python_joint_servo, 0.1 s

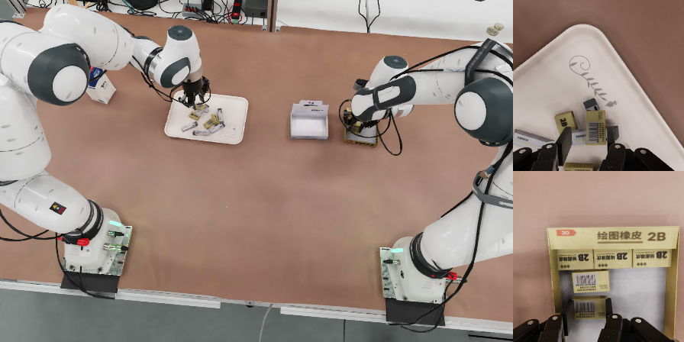R joints 17 21 1 -134 5 154 20, 481 -354 20, -3 1 -100, -8 -100 0, 38. L joints -23 24 -5 -123 7 148 -85, 512 266 57, 4 0 -100, 79 -61 4, 41. Camera -210 -8 1085, 41 2 -91, 9 -100 2
right.servo_j([0.302, 0.368, 0.020, -2.333, 0.087, 2.683, 0.355])
right.gripper.move(0.038)
left.servo_j([-0.395, 0.418, -0.083, -2.151, 0.124, 2.581, -1.478])
left.gripper.move(0.041)

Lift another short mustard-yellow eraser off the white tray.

right.gripper.move(0.000)
left.servo_j([-0.384, 0.468, -0.095, -2.117, 0.099, 2.590, -1.466])
